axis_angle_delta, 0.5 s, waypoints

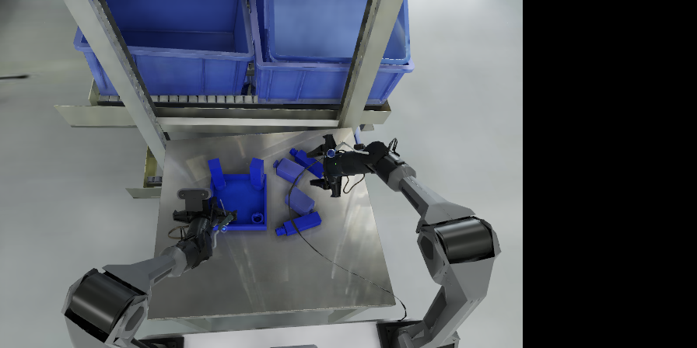R 441 -125 68, 38 52 -77, 88 6 47, 60. L 377 167 29, 80 -5 -59, 7 100 0, 6. Camera -7 32 849, 49 -1 -87, -6 -100 -2

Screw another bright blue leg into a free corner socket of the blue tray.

right position: 0.4 -0.7 -0.6; rotation: 0.51 0.39 -0.76 24.4; gripper: 6.1
left position: -0.2 0.0 -0.3; rotation: 0.66 -0.75 -0.01 0.2; gripper: 0.0
